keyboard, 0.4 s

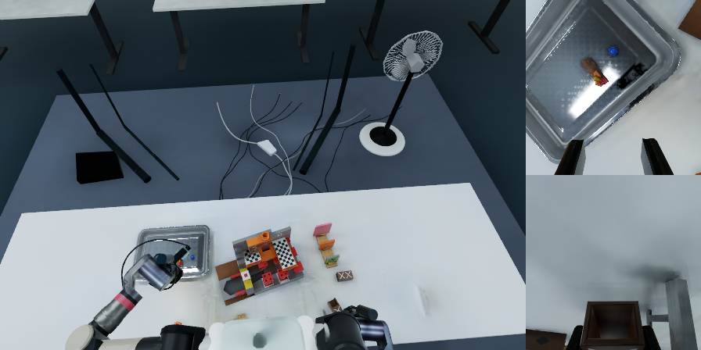R 298 1371 252, -16 93 34, -90 0 -43, 36. L -390 1257 414, -3 94 35, 76 25 -61, 45. Camera 1426, -1 82 57, 100 2 0

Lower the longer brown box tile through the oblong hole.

R> r52 x36
